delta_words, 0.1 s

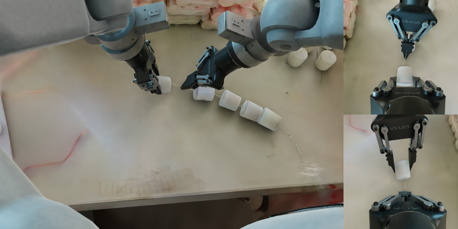R 159 834 467, -46 89 2, 3 0 100, 0. L 103 826 464, 43 90 6, 13 0 -99, 37. Camera 861, 14 89 43, 99 -16 0

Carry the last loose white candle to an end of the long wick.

R right 0 close 1 L right 10 down 2 away 6 cw 3 tipleft 1 close 10
